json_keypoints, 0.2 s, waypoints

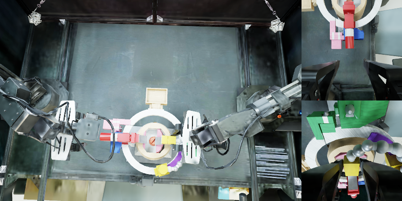R -173 -76 249, -1 39 -92, -100 6 4, 26. L -174 190 324, -1 -33 -94, -100 3 0, 44. Camera -254 -10 1008, 27 1 -96, 4 -100 0
{"right": {"points": [-170.8, -123.0, 359.4, -149.8, -77.4, 248.0, -195.3, -74.8, 249.8]}, "left": {"points": [-173.1, 229.8, 436.8, -205.6, 191.4, 323.3, -141.8, 189.4, 323.7]}}

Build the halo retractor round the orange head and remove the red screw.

{"right": {"points": [-176.0, -128.8, 360.2, -165.1, -83.0, 249.4, -184.9, -80.7, 250.2]}, "left": {"points": [-172.8, 229.8, 436.9, -205.7, 191.3, 323.4, -141.3, 189.4, 323.7]}}
